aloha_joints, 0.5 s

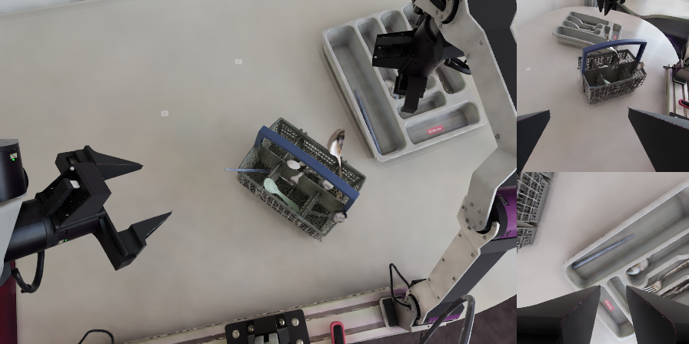R joints -3 119 117 -82 6 -70, 417 -342 195, 9 -13 -99, 91 -39 13, 28. L joints -12 76 78 -62 36 44, 273 125 293, 28 -65 -70, -92 -40 1, 87. Camera 151 -11 761, 25 -5 -97, -19 -98 0
[-0.211, 1.330, 1.360, -1.089, 0.626, 0.765, 1.00, -0.056, 2.079, 2.044, -1.427, 0.099, -1.219, 0.32]

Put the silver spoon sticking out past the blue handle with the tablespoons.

[-0.211, 1.330, 1.360, -1.089, 0.626, 0.765, 1.00, 0.153, 1.977, 1.930, -1.466, 0.194, -1.381, 0.34]
